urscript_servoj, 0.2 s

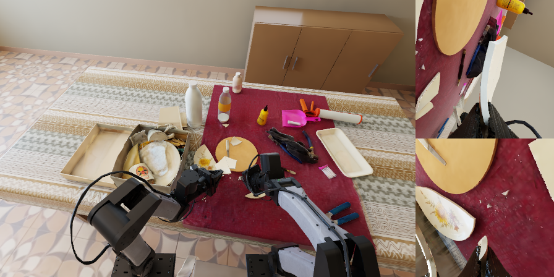R joints 10 69 37 -21 -17 72, 295 -131 94, 52 37 -77, -65 -41 -64, 5. L joints -36 94 23 56 10 -107, 311 -37 107, 66 -71 -25, 42 7 90, 7. Camera -90 16 820, 63 0 -78, 1 -100 1
servoj([0.1688, 1.2062, 0.6462, -0.3655, -0.2928, 1.2573]) # right
rq_move(242) # right
servoj([-0.6257, 1.6454, 0.4049, 0.9854, 0.1823, -1.8757]) # left
rq_move(236) # left

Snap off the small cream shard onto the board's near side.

servoj([0.0059, 1.3254, 0.6487, -0.2161, -0.5158, 0.9597]) # right
rq_move(255) # right
servoj([-0.5990, 1.5365, 0.4483, 0.7337, 0.2565, -1.8892]) # left
rq_move(255) # left
